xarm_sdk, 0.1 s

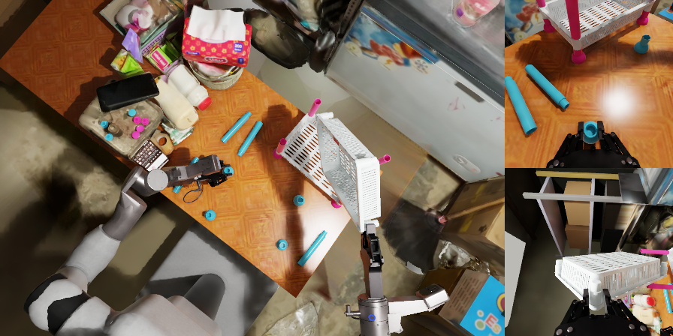R 472 -171 405, 76 65 6, 7 0 -100, 21. L 414 191 39, 59 -49 -64, -64 -77 0, 21. Camera 346 38 1150, 11 8 -99, 60 -80 0
right.set_servo_cartesian([472.4, -170.6, 404.7, -86.6, -2.5, -49.6])
right.set_gripper_position(257)
left.set_servo_cartesian([414.4, 190.6, 39.3, 179.8, -50.4, -39.7])
left.set_gripper_position(250)

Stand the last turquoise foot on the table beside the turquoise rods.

right.set_servo_cartesian([472.4, -170.6, 404.4, -86.7, -2.5, -49.5])
right.set_gripper_position(0)
left.set_servo_cartesian([414.7, 189.4, 38.3, 179.9, -50.5, -39.7])
left.set_gripper_position(170)
